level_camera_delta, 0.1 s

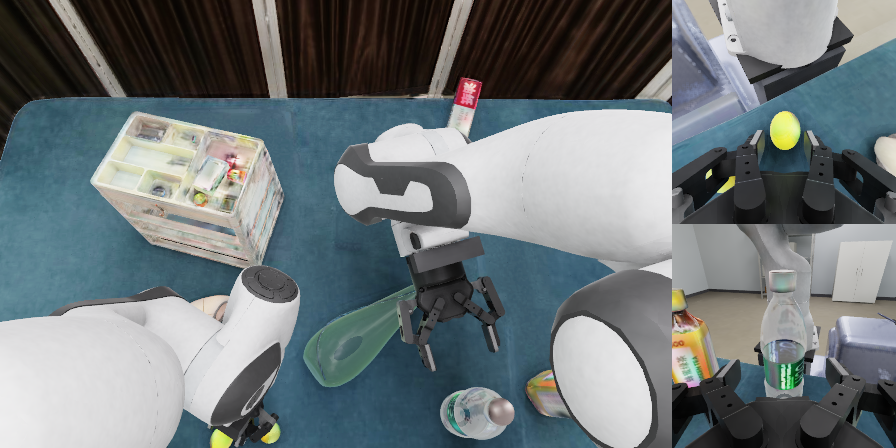R 176 711 84, 27 26 -93, -96 -1 -28, 85. L -170 828 -10, -28 83 -48, -86 0 51, 41. Camera 860, 0 93 37, 100 0 0

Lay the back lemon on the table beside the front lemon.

R500500500500500500501 L500500501500500500503
